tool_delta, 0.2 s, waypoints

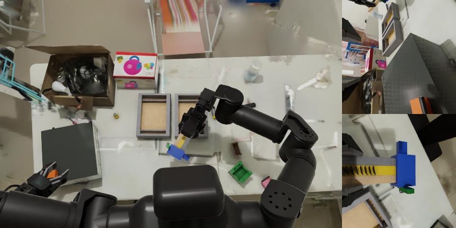R 54 1122 311, -27 92 -30, -86 -8 50, 50. L -436 1041 144, 44 57 70, -88 13 45, 59. Camera 1308, -1 94 33, 100 1 0

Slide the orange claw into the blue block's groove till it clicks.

R500500500500500500459 L522520491487504493501
